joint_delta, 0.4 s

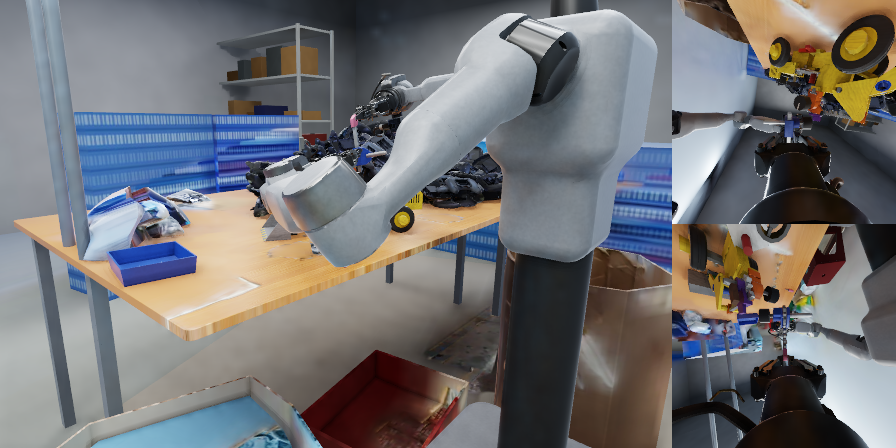R joints 39 43 -77 79 -89 6 70, 480 7 304, -21 95 -22, -97 -17 20, 9. L joints 35 -39 11 -98 107 2 -51, 460 24 224, 21 -95 21, 96 16 -22, 20. Camera -249 853 295, 67 -71 -23, -73 -68 0

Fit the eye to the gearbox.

R468494513506484487494491 L499500499500500500500480
